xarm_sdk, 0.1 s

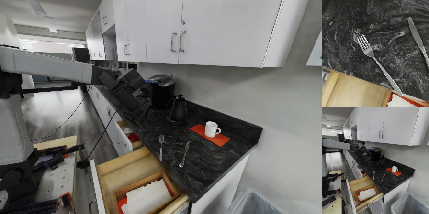R 408 -39 395, 61 16 -78, 34 -94 7, 51. Camera 230 -480 664, 51 78 -36, 84 -54 3
arm.set_servo_cartesian([408.5, -39.0, 395.0, 175.0, -38.7, 22.8])
arm.set_gripper_position(590)

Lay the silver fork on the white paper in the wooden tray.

arm.set_servo_cartesian([431.7, -52.5, 352.8, 177.0, -32.2, 35.9])
arm.set_gripper_position(574)
